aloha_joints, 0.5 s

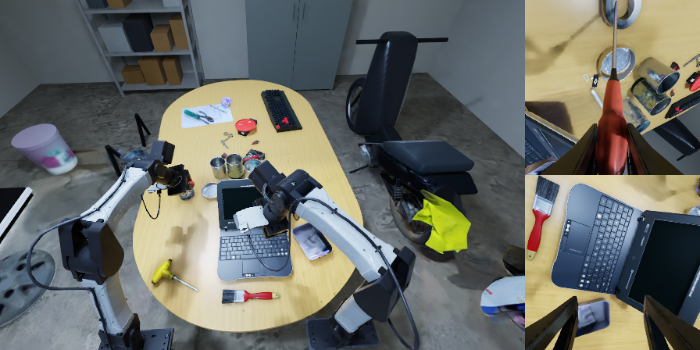R joints 40 90 98 -79 -4 -70, 247 -86 256, 20 27 -94, 91 31 28, 60. L joints -11 112 103 -52 11 -107, 471 181 184, 43 -28 -86, 90 11 42, 26. Camera -110 -66 873, 67 -3 -75, -5 -100 0
[-0.200, 1.950, 1.797, -0.905, 0.192, -1.870, 0.27, 0.697, 1.575, 1.709, -1.375, -0.076, -1.217, 0.61]

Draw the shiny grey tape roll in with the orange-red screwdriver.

[-0.314, 1.730, 1.604, -1.140, 0.177, -1.743, 0.00, 0.697, 1.575, 1.709, -1.375, -0.076, -1.217, 0.61]
